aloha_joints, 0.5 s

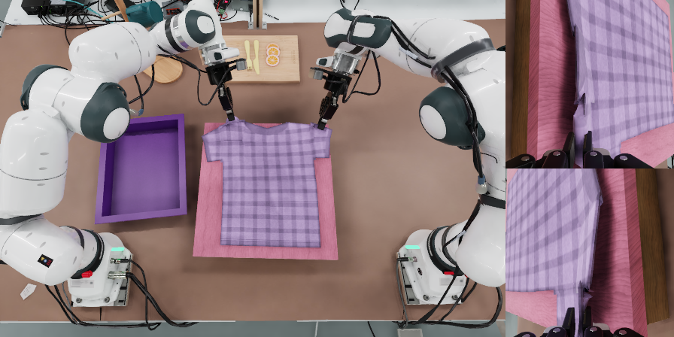R joints 36 37 -18 -97 42 86 -78, 403 -201 136, -73 30 -61, 64 -2 -77, 12. L joints -29 49 -1 -72 -34 83 63, 432 103 150, -75 -23 -62, -64 3 76, 11. Camera -87 23 1038, 35 1 -94, -1 -100 -1
[-0.505, 0.864, -0.010, -1.255, -0.595, 1.440, 1.104, 0.13, 0.635, 0.648, -0.315, -1.687, 0.726, 1.499, -1.362, 0.13]

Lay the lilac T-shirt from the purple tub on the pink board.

[-0.504, 0.851, -0.010, -1.277, -0.598, 1.447, 1.108, 0.00, 0.635, 0.646, -0.316, -1.693, 0.727, 1.505, -1.366, 0.00]
